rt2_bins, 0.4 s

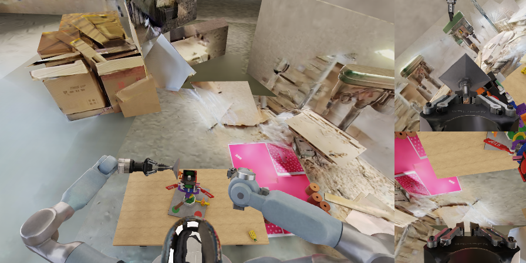R 420 -204 900, 70 -15 -70, 19 98 -2, 12. L 507 130 775, 9 -97 -21, -71 9 -70, 11. Camera -59 1 1676, 68 -3 -74, -1 -100 2

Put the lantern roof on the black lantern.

0 128 128 128 128 128 128 225 129 127 119 127 128 128 255
